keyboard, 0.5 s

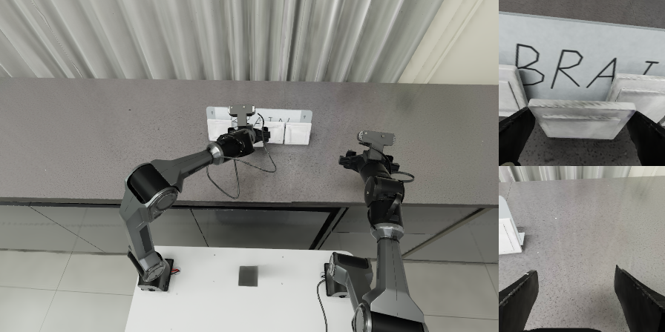R 309 622 438, 17 54 82, 98 -3 -19, 66. L -9 708 592, 10 68 73, 100 -8 -6, 86. Camera 785, -1 84 54, 100 1 0

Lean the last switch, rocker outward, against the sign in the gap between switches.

R> d1 f2 L> f1 x41
